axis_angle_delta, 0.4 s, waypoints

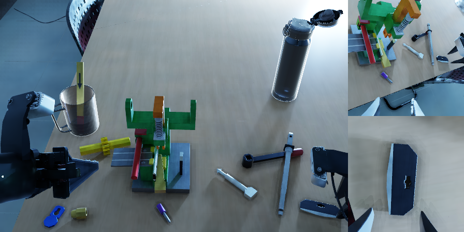R 360 -335 34, 5 25 -97, 97 -23 -1, 42. L 274 101 213, 63 -60 -50, -38 -79 48, 29. Camera -58 -41 600, 75 3 -65, 5 -100 0

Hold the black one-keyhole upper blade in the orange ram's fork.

right position: 0.3 0.6 -2.3; rotation: -0.57 -0.18 -0.80 0.2; gripper: 4.3
left gripper: 2.9
